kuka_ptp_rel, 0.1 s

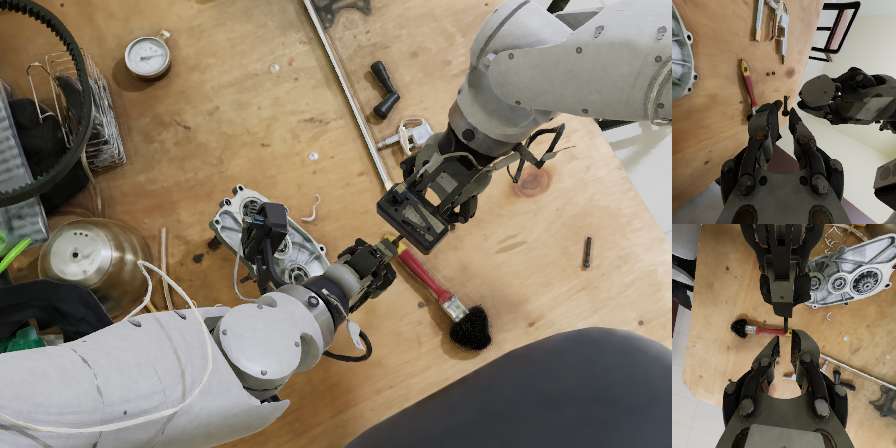R joints 31 -47 -53 -95 -42 -49 -8, 363 -150 163, -21 53 -82, 94 35 -1, 15. L joints -26 -85 54 -109 -107 -20 14, 346 -104 164, 27 -74 -62, 21 -58 78, 8. Camera 194 28 1017, 23 -11 -97, -44 -90 0

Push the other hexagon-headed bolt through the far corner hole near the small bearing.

R: PTP_REL {A1 0.96, A2 -1.33, A3 -2.18, A4 0.07, A5 0.18, A6 1.16, A7 -1.87}
R: GRIP(15.6)
L: PTP_REL {A1 -0.77, A2 1.12, A3 0.04, A4 1.75, A5 -0.52, A6 0.97, A7 -2.73}
L: GRIP(0.0)
